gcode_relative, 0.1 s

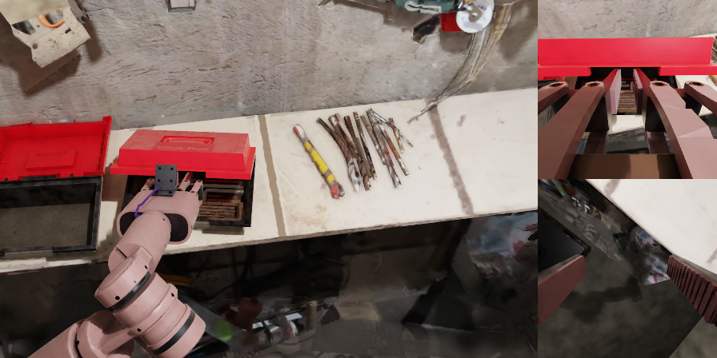R 378 -447 147, 26 -1 -97, 64 -74 18, 81. L 462 133 149, 74 -6 -67, -8 -100 0, 14. Camera 12 19 905, 51 -2 -86, -4 -100 0

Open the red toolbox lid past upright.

T2 G91 G1 X3.4 Y0.8 Z1.5 A0.0 B0.6 C-0.1 S13.4
